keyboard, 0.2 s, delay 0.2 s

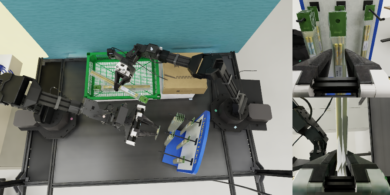R -130 800 320, -48 13 -87, 7 99 11, 9. L 35 751 127, 96 1 -27, -27 1 -96, 21. Camera 1032, 0 95 33, 100 0 0

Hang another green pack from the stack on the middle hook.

R> x4 L> s1 x21
